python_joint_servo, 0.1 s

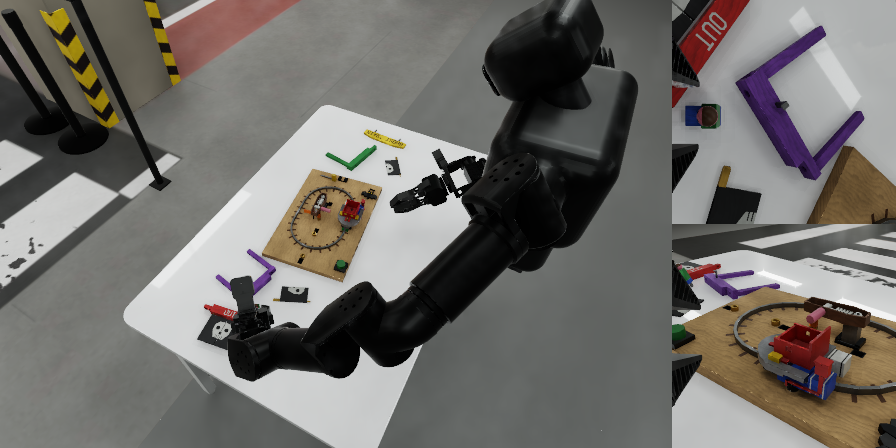R joints 30 -43 29 -128 -101 -8 -15, 308 -65 143, 72 51 -48, -34 -34 -87, 29. L joints -54 64 -94 -59 58 -6 -35, 494 405 75, 45 -48 -75, -72 -69 1, 37. Camera 49 745 1082, 31 -55 -78, -87 -50 0
right.servo_j([0.530, -0.748, 0.513, -2.232, -1.770, -0.143, -0.262])
right.gripper.move(0.029)
left.servo_j([-0.937, 1.120, -1.634, -1.031, 1.011, -0.108, -0.604])
left.gripper.move(0.037)

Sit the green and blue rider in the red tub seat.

right.gripper.move(0.030)
left.servo_j([-0.925, 1.074, -1.633, -0.978, 1.015, -0.119, -0.605])
left.gripper.move(0.036)
